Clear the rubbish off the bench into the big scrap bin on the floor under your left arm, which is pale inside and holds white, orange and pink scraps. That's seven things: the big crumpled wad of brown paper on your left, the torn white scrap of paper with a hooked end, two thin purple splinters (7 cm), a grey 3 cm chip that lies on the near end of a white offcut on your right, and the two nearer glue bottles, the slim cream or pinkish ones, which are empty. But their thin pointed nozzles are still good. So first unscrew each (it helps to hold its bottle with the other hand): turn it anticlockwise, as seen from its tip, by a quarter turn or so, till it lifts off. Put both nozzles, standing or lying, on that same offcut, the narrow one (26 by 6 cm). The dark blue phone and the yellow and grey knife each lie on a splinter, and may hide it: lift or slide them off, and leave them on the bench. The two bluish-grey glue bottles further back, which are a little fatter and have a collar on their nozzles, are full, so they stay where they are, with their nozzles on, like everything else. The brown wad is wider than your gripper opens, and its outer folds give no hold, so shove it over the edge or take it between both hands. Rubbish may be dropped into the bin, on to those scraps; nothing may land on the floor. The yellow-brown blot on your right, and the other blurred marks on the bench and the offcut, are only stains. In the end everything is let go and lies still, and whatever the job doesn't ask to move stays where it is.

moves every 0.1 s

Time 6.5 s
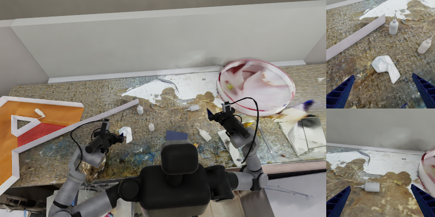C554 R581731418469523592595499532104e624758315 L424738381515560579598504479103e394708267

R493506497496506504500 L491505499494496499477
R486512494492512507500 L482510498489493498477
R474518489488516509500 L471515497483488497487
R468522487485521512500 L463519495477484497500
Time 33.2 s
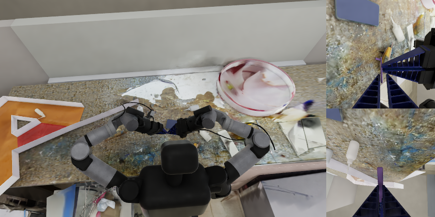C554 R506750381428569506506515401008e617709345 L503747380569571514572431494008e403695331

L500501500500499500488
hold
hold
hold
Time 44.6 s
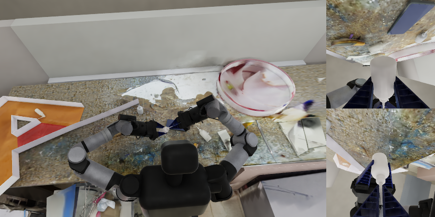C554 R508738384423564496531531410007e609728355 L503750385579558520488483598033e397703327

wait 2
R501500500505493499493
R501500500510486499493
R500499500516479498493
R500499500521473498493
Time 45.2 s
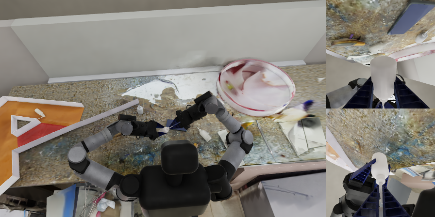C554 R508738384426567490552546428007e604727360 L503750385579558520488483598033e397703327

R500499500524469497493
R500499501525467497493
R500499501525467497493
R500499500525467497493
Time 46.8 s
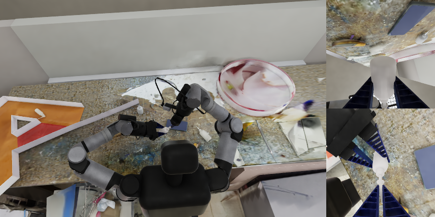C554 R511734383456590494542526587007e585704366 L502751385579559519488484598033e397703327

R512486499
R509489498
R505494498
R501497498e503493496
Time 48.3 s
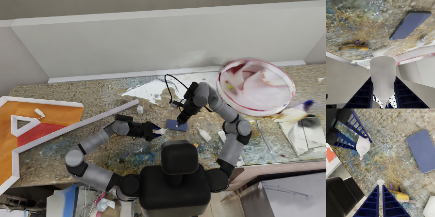C554 R523734384459591496558530576007e595700360 L494752382576563517493482598033e395702321

R558527505488532493493e543501474 L446508475500506510490
R563530505487534493493e542500470 L441508475500505511490
R564530506488534492493 L441508475500505511490
R563530505487534493493 L441508475500506511490
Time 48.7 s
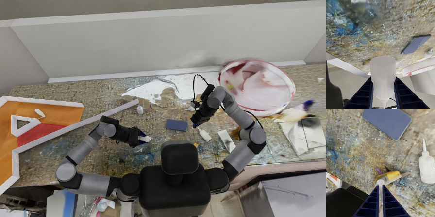C554 R549745386467594498589532532007e611701349 L470755371566575511505481598033e391701306

R563530505487534493493 L440508475500506511490
R564531505487534493493 L440509474500505512490
R563531505487534493493 L441509473500505512490
R563533505487535493493 L442509470500506511490
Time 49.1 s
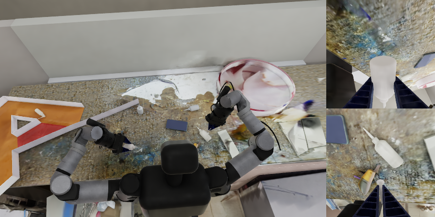C554 R576758388475597494595523478007e619704341 L445759359553585506518482597033e390700293

R562534505487535493493 L443510468500506511490
R560536505487535493493 L445510465500505512490
R559538504487535493493 L447510463499505512490
R549532503490529494493 L450510459499506512490
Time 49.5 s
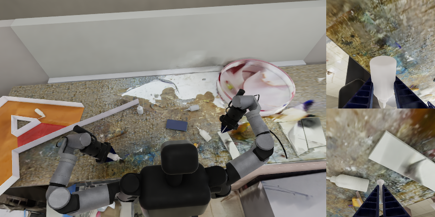C554 R600772390480597488574507433007e621708339 L421763345537593503530485594033e392700280

R538525503492522495493 L451510457500506511490
R519513502496511497493 L455511454500506511490
R506505500499504499493 L457511451499505511490
L460511449499505511490
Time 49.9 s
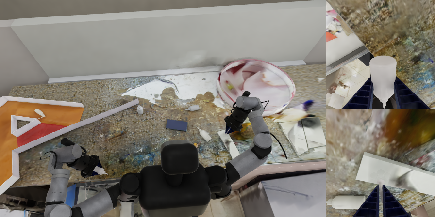C554 R607777391482597486563501422007e621710341 L401767326521598501541490591033e398701264

L461511448500505511490
L462511448500506511490
Re498494501 L463511449499506511490e529496468
Re498493501 L471509459499504509490e526492477
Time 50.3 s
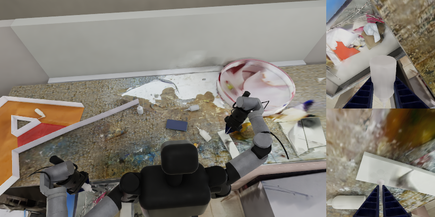C554 R607777391481597486563501422007e621709340 L385771305504600500551497586033e407702250

L477506466499502507490
L488504483500501503532
L497503495500500500532
L500502500500501500526e502494501
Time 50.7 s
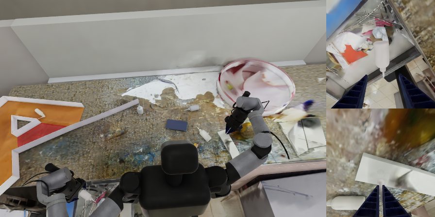C554 R607777391482597486563500422007e620708340 L380773299500600500552500585060e412701246

L500501500500500500507e502494501
hold
hold
hold
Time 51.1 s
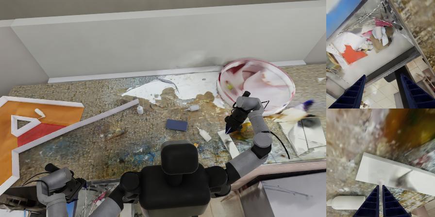C554 R607777391481597486563501422007e620708340 L380773299500600500552500585063e412700246

hold
hold
hold
R499502500
R499505500
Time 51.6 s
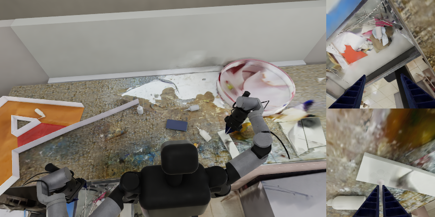C554 R607778391481597486563501422007e620708340 L380773299500600500552500585063e412700246

R499505499
R499505499
R499506499
R499506499
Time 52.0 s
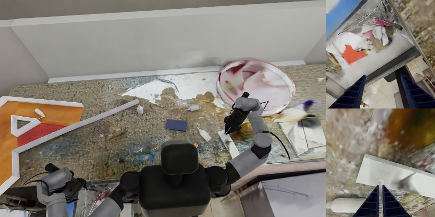C554 R606779391481597486563501422007e621708340 L380773299500600500552500585063e412700246

R499506499
R500507499
R500506499
R500504499
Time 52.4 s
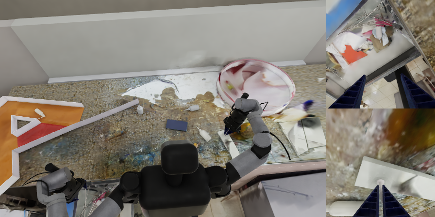C554 R606781391481597486563501422007e621709340 L380773299500600500552500585063e412700246

R500504499
R500505499
R500505499e498497502
R500505499e497497502
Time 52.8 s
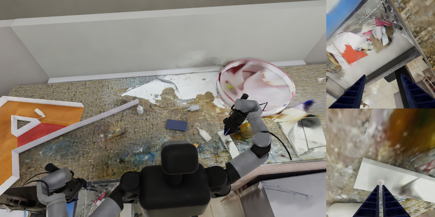C554 R606783391481597486563501422007e621709340 L380773299500600500552500585063e412700246

R501504500
R500504500
R500500500
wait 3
R500501500500500500521
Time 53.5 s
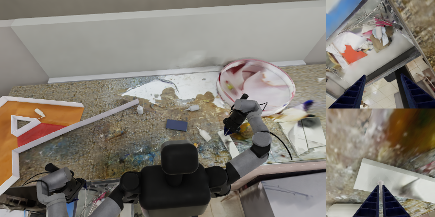C554 R606783391481597486563501422010e620708340 L380773299500600500552500585063e412700246

R500501500500500500521
R500500500500500500515
hold
hold
